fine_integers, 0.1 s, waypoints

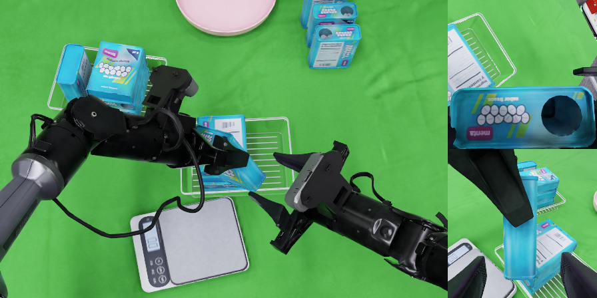R 271 -54 217, 59 68 -43, 78 -62 9, 59. L 320 10 209, 10 -73 -67, -53 -61 58, 81. Camera 12 29 948, 38 -3 -92, -8 -100 0
27092,-5437,21652,-20964,-10896,-13930,5946,31959,960,20858,22655,-6071,3989,8070

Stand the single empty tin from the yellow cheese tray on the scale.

27213,-6360,20501,-19374,-13842,-13870,6376,27481,3077,19437,24028,-9606,5685,7456
